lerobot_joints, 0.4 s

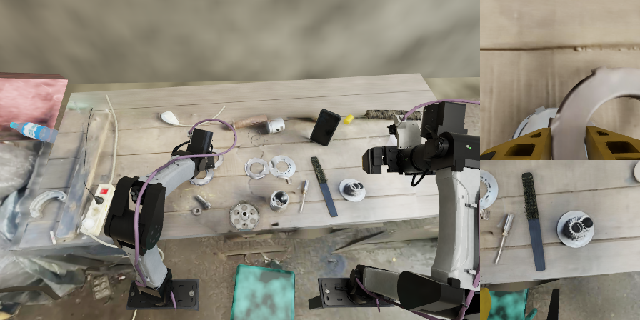R joints -12 76 97 -84 -5 -11, 270 -332 312, 46 0 -89, 0 -100 0, 94. L joints -17 105 67 -17 -16 -19, 442 199 82, 60 9 -80, 12 -99 -3, 21. Camera -83 47 898, 53 1 -85, -1 -100 -1
{"right_j1.pos": -12.1, "right_j2.pos": 76.4, "right_j3.pos": 97.0, "right_j4.pos": -84.0, "right_j5.pos": -5.3, "right_j6.pos": -10.8, "right_grip.pos": 100, "left_j1.pos": -17.4, "left_j2.pos": 105.4, "left_j3.pos": 66.7, "left_j4.pos": -17.3, "left_j5.pos": -15.6, "left_j6.pos": -18.5, "left_grip.pos": 22}

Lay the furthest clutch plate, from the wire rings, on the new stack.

{"right_j1.pos": -12.1, "right_j2.pos": 76.4, "right_j3.pos": 97.0, "right_j4.pos": -84.0, "right_j5.pos": -5.3, "right_j6.pos": -10.8, "right_grip.pos": 100, "left_j1.pos": -12.1, "left_j2.pos": 96.8, "left_j3.pos": 54.6, "left_j4.pos": -9.1, "left_j5.pos": -12.6, "left_j6.pos": -14.8, "left_grip.pos": 0}
